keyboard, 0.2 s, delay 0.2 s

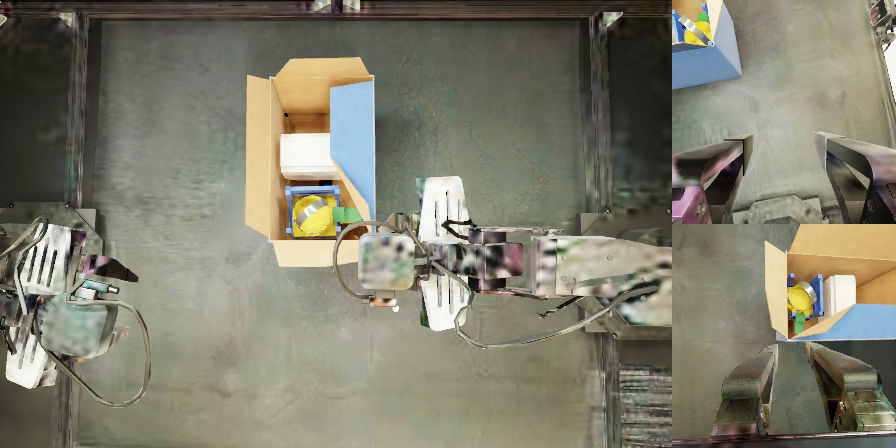R 52 606 36, -53 84 12, -4 -17 99, 26. L -245 589 -30, 47 88 -8, -18 1 -98, 50. Camera 848, -1 99 10, 100 1 0

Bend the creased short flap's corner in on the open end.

R> d1 s5 i3 q3 j2
